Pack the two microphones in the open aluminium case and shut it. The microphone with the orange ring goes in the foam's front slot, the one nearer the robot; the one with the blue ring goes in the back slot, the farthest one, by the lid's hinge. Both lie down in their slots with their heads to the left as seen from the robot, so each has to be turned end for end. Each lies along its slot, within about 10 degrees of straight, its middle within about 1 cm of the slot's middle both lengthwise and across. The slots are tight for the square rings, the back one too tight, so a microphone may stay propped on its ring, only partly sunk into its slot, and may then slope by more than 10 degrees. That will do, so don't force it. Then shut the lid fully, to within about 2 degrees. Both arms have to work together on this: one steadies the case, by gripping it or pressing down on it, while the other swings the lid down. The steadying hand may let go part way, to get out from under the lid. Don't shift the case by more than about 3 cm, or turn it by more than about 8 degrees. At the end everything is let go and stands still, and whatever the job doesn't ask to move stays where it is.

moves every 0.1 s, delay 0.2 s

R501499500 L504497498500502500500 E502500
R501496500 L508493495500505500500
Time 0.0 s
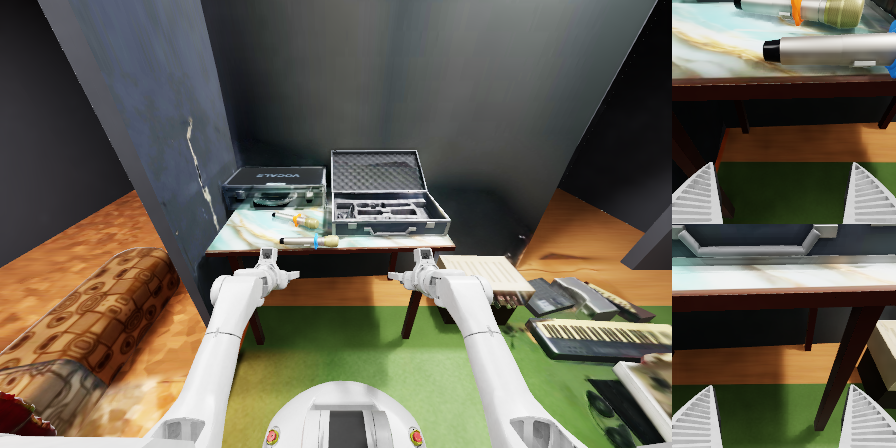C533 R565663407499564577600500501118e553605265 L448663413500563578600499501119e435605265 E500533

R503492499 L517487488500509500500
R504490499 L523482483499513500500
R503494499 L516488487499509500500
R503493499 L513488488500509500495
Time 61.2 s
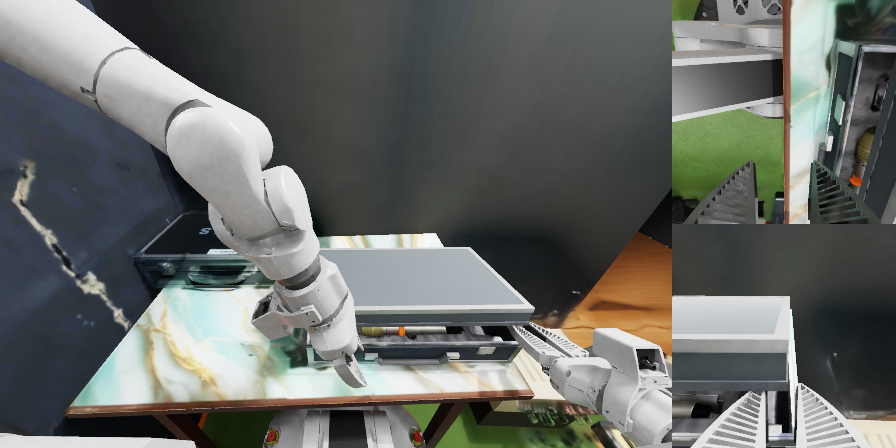C533 R602621325497542591600498504026e571566175 L510612305533594501495500600050e423471299 E500533

R500502494
R500500491
R499502489
R499502489
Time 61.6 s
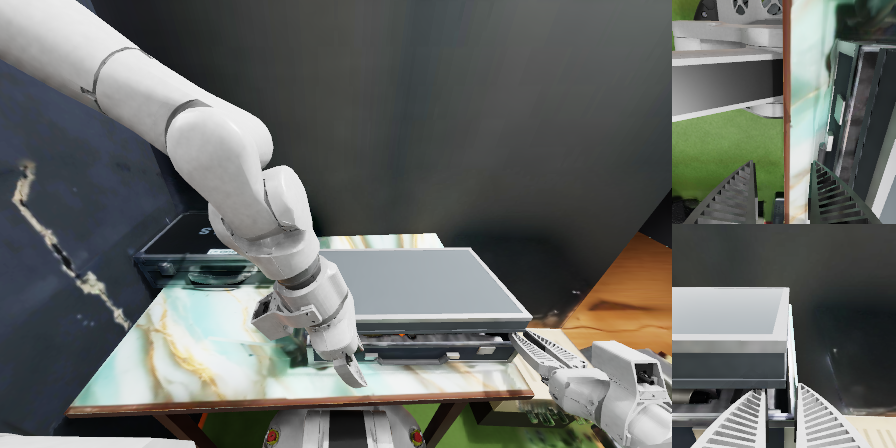C533 R603623323498542591600498504026e570565174 L510612305533594501495500600050e423471299 E500533

R499502489
R499502487
R499502485
R502501481500500501513
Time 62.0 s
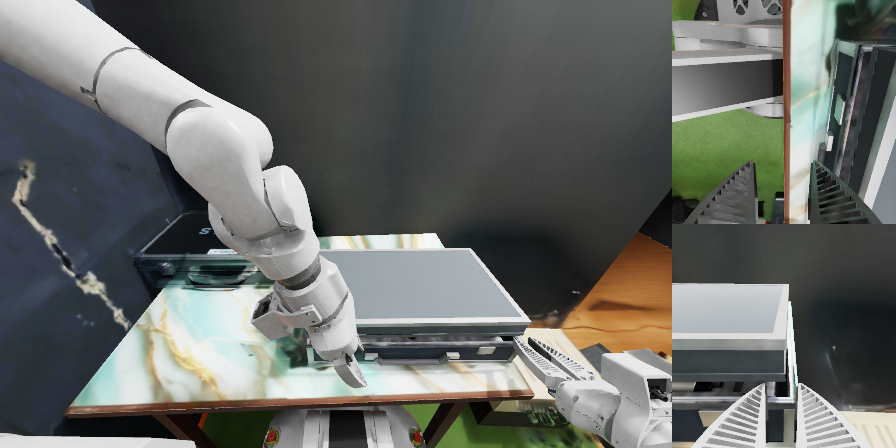C533 R603624319497541591600498504026e567561172 L510612305533594501495500600050e423471299 E500533

R504499479500500501513
R505499485500501500508
R505498488500501500518
R506496489500500500517
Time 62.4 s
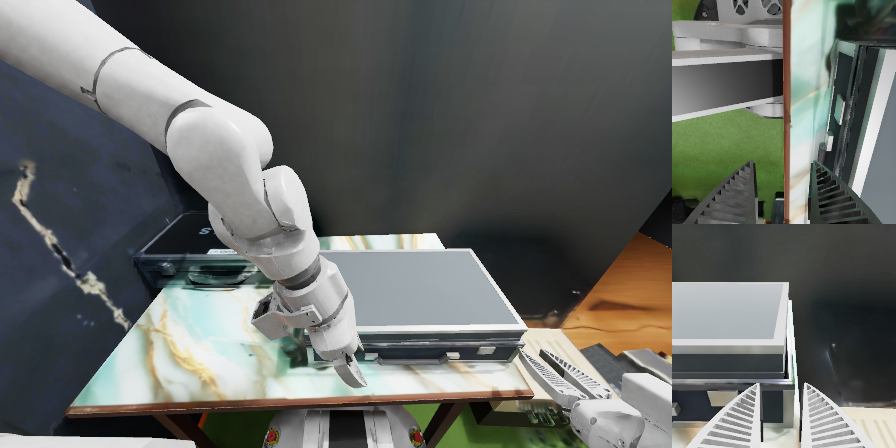C533 R604624312497541591600499504037e564557170 L510612305533594501495500600050e423471299 E500533

R507496489500500500510
R505497491
R504498494
R503497495500500500507
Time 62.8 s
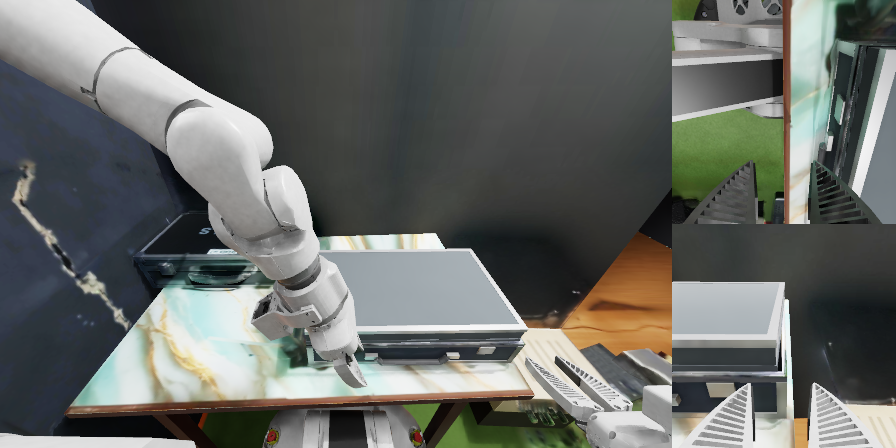C533 R606623308497541591600499504053e563554169 L510612305533594501495500600050e423471299 E500533

R503497495500500500507
R503497495
R503497496
R503497496
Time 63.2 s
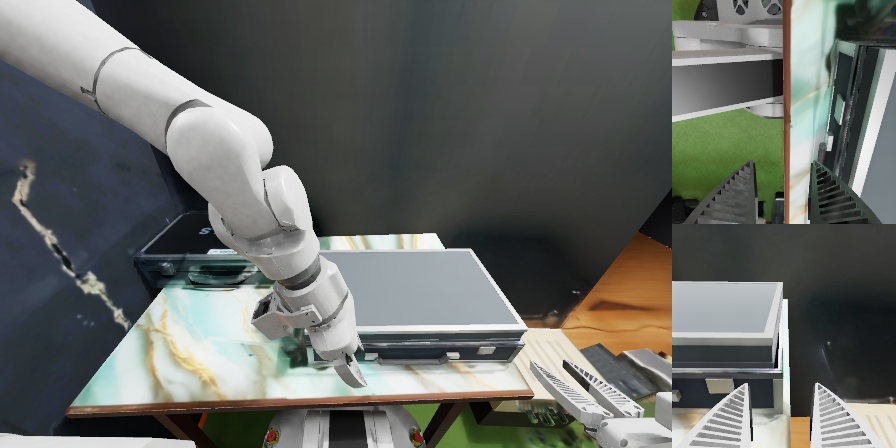C533 R607622306497542591600498504058e563553168 L510612305533594501495500600050e423471299 E500533

R502498497
R501499498
hold
hold
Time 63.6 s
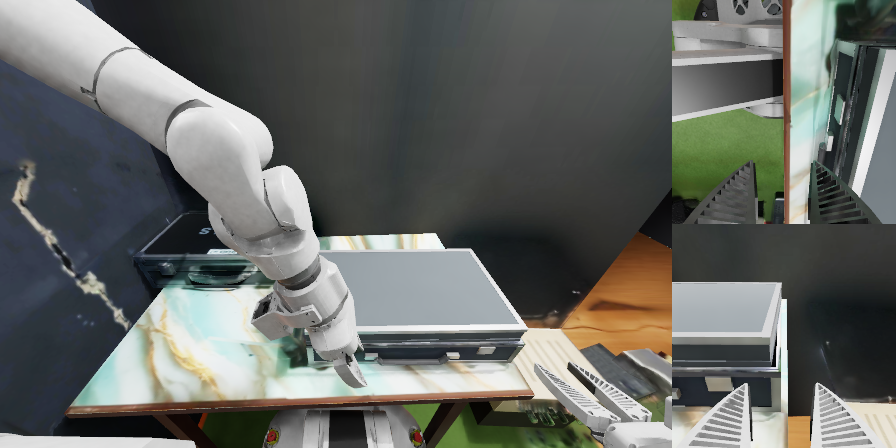C533 R608622305497542591600498504058e563552168 L510612305533594501495500600050e423471299 E500533

hold
hold
hold
hold
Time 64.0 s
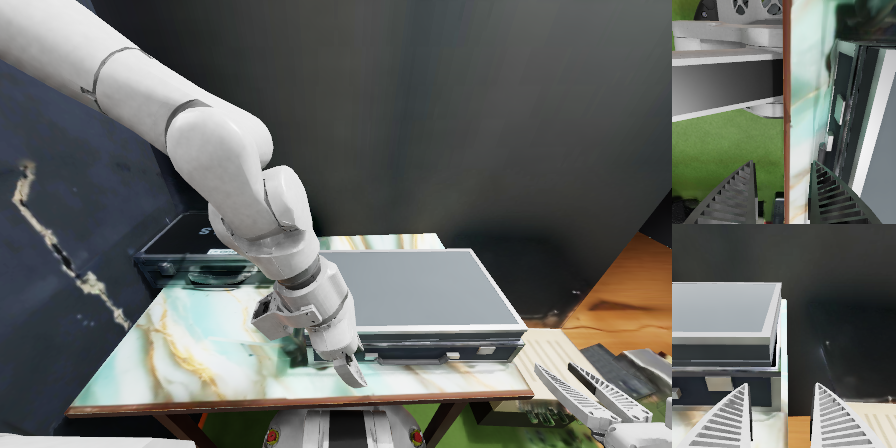C533 R608622305497542591600498504058e563552168 L510612305533594501495500600050e423471299 E500533

hold
hold
hold
hold
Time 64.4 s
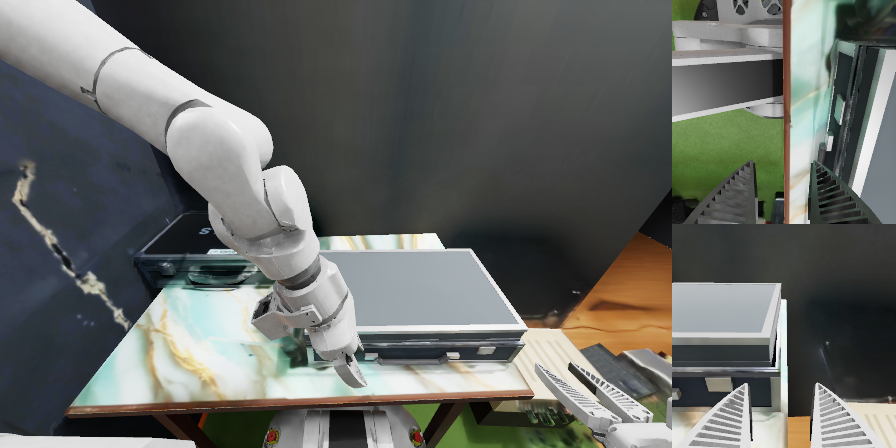C533 R608622305497541591600499504058e563552168 L510612305533594501495500600050e423471299 E500533

hold
hold
hold
hold
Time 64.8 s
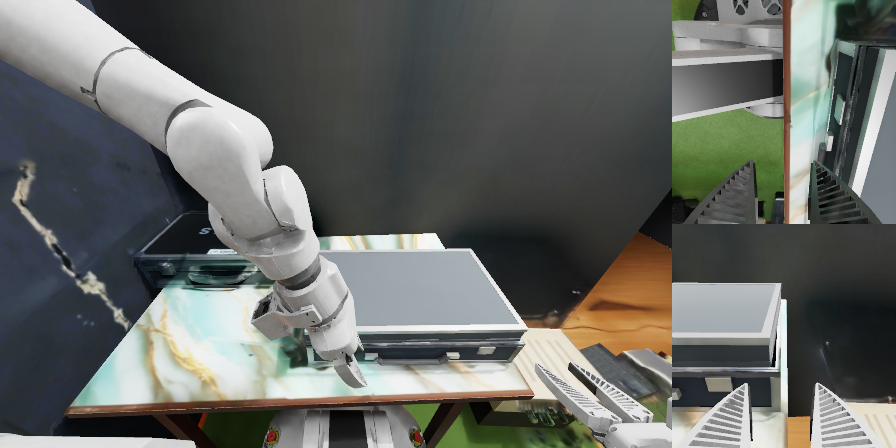C533 R608622305497541591600499504058e563552168 L510612305533594501495500600050e423471299 E500533

done
